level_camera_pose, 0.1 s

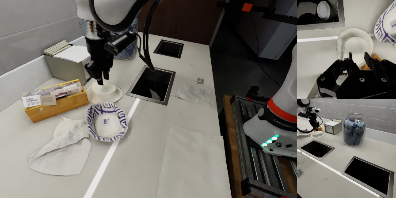R -143 325 462, 0 100 0, -35 0 -94, 39. Camera 402, 7 66 75, 100 -10 0
R464581365500600500465500406039

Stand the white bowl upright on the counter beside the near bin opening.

R464581365500600500465500406042
